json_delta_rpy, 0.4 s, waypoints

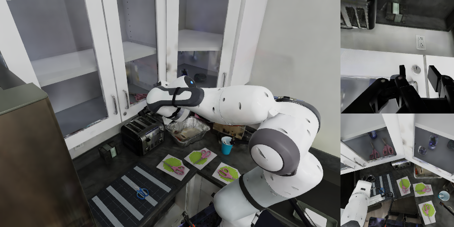R 567 118 540, 69 31 -66, -41 91 -1, 39. Camera -211 460 1067, 71 -46 -54, -55 -84 0

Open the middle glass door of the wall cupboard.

{"arm": {"position": {"x": 53.0, "y": 39.4, "z": 39.2}, "rotation": {"roll": 1.8, "pitch": -3.2, "yaw": 0.5}}}
